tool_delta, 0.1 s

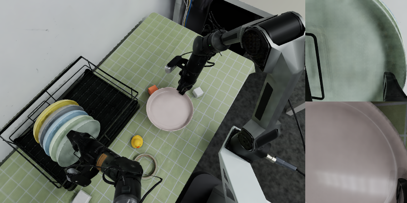R 131 700 363, -20 95 -23, 57 30 77, 5. L -222 577 142, -79 30 54, -23 -95 20, 22. Camera 773, 2 91 41, 100 -2 0

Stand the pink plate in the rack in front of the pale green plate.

R492492459495501496495 L499506473501499497501
